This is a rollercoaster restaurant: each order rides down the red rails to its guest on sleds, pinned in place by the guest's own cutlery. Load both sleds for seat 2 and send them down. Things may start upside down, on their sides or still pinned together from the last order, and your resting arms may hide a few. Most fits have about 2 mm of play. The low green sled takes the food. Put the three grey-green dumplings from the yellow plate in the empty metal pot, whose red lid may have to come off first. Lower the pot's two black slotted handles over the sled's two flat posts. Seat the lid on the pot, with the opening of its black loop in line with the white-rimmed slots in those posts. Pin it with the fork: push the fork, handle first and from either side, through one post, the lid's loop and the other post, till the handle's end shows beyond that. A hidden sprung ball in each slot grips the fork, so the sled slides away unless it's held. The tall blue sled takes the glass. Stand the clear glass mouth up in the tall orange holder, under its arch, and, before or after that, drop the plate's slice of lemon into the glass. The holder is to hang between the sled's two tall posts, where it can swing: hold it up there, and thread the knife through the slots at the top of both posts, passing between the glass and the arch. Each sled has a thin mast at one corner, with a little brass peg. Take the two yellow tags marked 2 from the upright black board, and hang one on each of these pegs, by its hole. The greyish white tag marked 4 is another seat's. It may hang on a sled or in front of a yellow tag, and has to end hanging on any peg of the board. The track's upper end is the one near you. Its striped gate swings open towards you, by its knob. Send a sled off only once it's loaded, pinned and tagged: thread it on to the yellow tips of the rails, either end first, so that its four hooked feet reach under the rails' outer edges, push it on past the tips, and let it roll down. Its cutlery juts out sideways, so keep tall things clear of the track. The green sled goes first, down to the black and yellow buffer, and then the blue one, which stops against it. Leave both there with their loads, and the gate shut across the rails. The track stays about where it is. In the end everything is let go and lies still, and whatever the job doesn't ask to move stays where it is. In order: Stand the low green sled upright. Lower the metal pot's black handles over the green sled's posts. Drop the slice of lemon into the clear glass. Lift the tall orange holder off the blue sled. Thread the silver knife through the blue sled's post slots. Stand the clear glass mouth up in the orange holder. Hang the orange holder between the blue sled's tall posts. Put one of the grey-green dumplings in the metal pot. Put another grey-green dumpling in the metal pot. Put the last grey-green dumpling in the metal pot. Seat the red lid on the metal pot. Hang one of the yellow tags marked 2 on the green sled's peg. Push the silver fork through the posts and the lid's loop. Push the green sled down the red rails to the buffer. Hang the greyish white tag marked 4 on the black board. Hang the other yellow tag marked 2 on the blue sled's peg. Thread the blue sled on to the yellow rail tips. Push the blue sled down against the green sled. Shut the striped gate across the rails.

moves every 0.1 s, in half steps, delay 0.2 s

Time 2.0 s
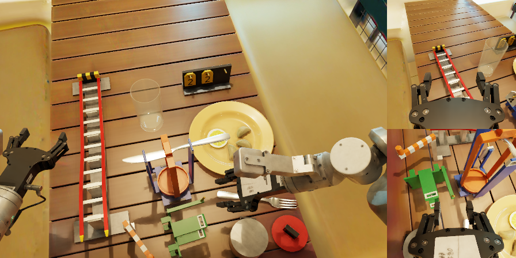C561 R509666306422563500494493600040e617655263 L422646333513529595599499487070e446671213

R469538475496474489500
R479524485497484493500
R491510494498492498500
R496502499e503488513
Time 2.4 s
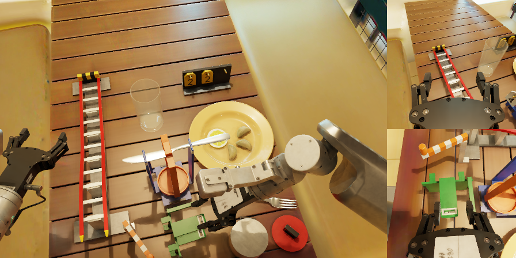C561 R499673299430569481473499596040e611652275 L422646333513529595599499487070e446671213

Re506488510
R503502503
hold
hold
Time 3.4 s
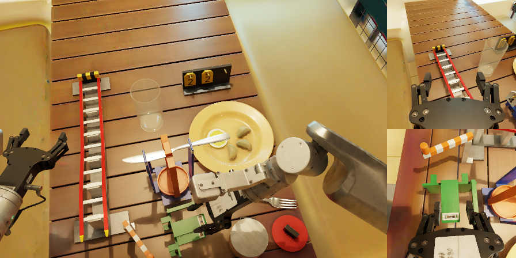C561 R498676297431569480471499596040e611651277 L422646333513529595599499487070e446671213

R495512497
R497508497
R493508496
R491510496
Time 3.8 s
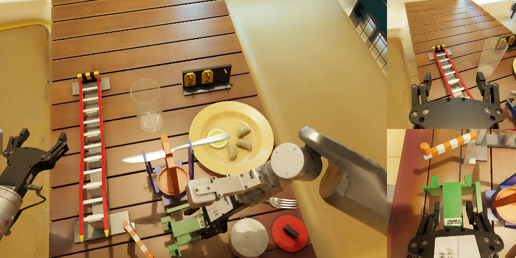C561 R496678296431569479471499596040e611651278 L422646333513529595599499487070e446671213

R489510494
R491508496
R495504497
Re501494506
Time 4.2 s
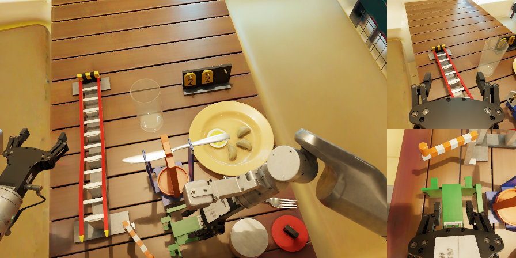C561 R495680296431569479471499596040e610651278 L422646333513529595599499487070e446671213

Re503494507
hold
hold
R500500500500498500480
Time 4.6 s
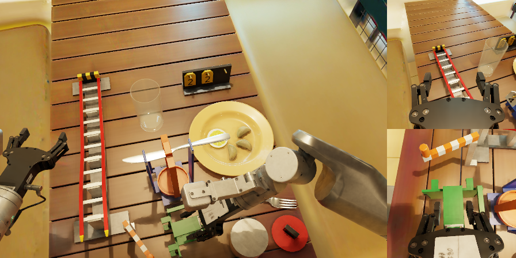C561 R494680295431569479471499596040e610651278 L422646333513529595599499487070e446671213

R500500500500498500480
R500500500500500500487
R500500500500500500491
R500500500500500500490
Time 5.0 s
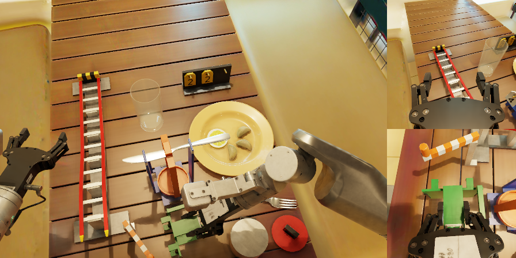C561 R494680296431569479470499595030e610651279 L422646333513529595599499487070e446671213

R500500500500500500490
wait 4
R500492498
R502482498
R505476497510492502490
R507474497519484506490
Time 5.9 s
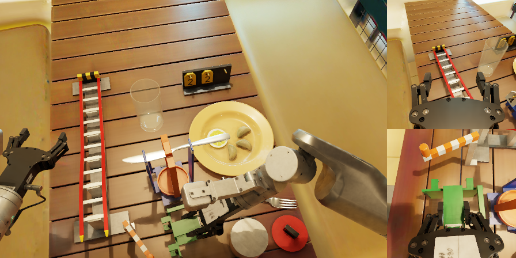C561 R494680295431569479470500595030e610650279 L422646333513529595599499487070e446671213

R512474492527476508490
R516476491531472509490
R518480492537466510490
R519486490539462509490
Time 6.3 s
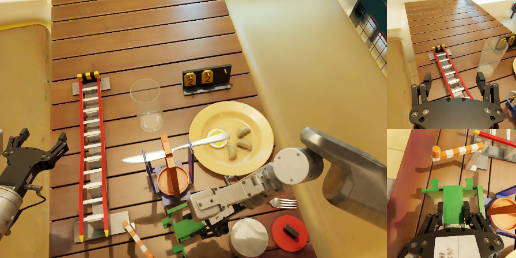C561 R496675294430569480458484590030e613647280 L422646333513529595599499487070e446671213

R521496490543458509490e532462505
R521502490546456512490e533464501
R522508493551454511490
R520508492553452512490
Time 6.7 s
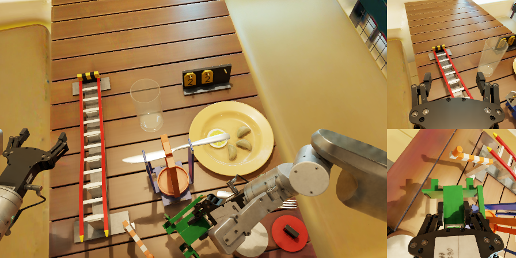C561 R500672292430569481438456565030e619641280 L422646333513529595599499487070e446671213

R518506494555448512490
R517506496555446512490
R515506497555446512490
R515508499557446513490
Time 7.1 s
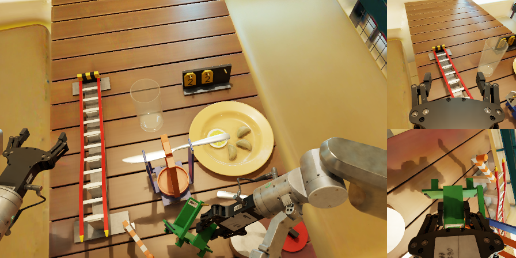C561 R504674291431570483428433516030e623637279 L422646333513529595599499487070e446671213

R512508501557446513490
R510508502555446512490
R507506504553448512490
R507506508553448512490
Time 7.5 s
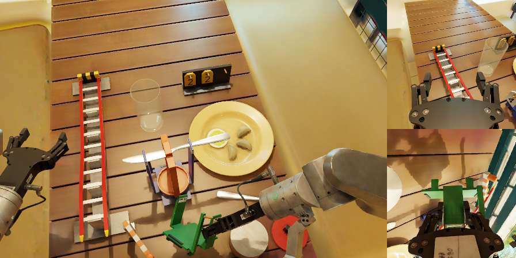C561 R506676292431571485440432457030e626635278 L422646333513529595599499487070e446671213

R505506507549450509490
R501506506547452508490
R498512508545454510490
R501522506543454508490e510462519
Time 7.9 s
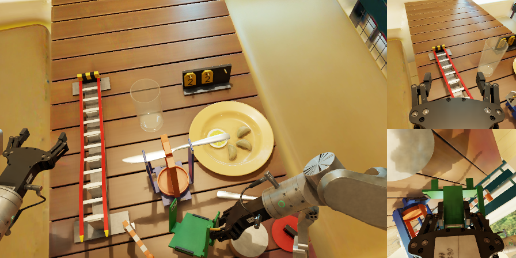C561 R508678294432572486469454417030e626636277 L422646333513529595599499487070e446671213

R504530509540460505490e508460520
R506532511538464504490
R502532509532468505490
R503532507526474504490
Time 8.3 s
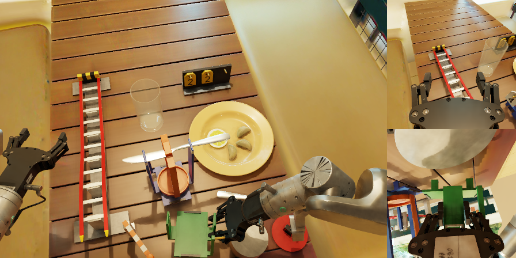C561 R508682296431572487500483402030e627631279 L422646333513529595599499487070e446671213

R503528507516484501490
R502524502508490500490e497478516
R500512502e499480514
R501502504
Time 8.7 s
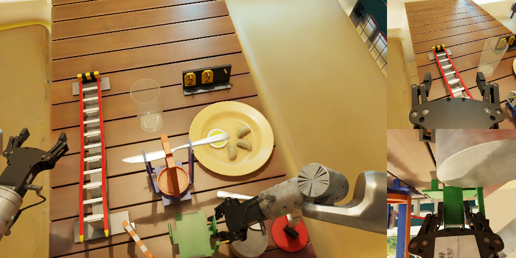C561 R508688297432572487516498401030e627629281 L422646333513529595599499487070e446671213

R497498503
hold
hold
hold
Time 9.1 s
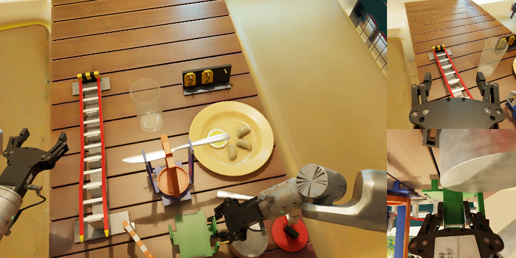C561 R508689297432572487518500402030e626627282 L422646333513529595599499487070e446671213

R500504500
R500510500
R500514498
R500514498e497484514
R498508498e497482514
hold
